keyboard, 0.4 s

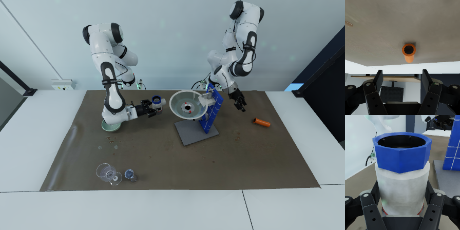R -88 736 615, 86 17 48, 49 1 -87, 66. L 529 758 623, 67 63 -40, 45 8 89, 69. Camera 878, 2 81 59, 100 -2 0

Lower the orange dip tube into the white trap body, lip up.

R> x40 L> d38 f10 s11 i2 q4 x1
